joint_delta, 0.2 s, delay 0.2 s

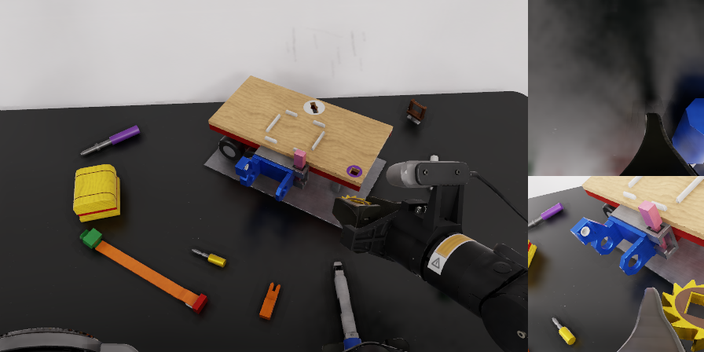R joints 39 86 -25 9 -34 24, 314 -83 126, 76 48 -44, 31 -86 -40, 43. L joints -82 122 -76 38 53 74, 171 -76 19, 48 2 -88, -5 100 0, 42. Camera 14 19 567, 62 2 -78, -1 -100 -3

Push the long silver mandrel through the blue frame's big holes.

R500500500500500500457 L501502501499499493458
